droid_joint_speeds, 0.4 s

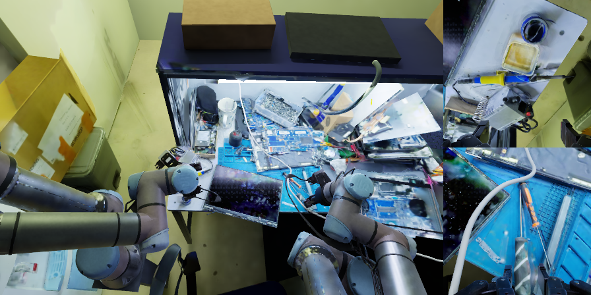R joints 66 -123 157 -133 -79 127, 285 -314 65, 21 12 -97, 51 -86 0, 35. L joints 17 -108 143 -121 -56 -97, 352 212 123, 53 23 -82, -40 92 0, 87. Camera -85 32 992, 54 3 -84, 8 -100 2

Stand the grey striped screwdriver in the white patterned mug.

[0.02, 0.05, 0.02, -0.08, 0.00, 0.02, 0.61, 0.00, -0.01, 0.00, 0.01, 0.00, -0.01, 0.00]
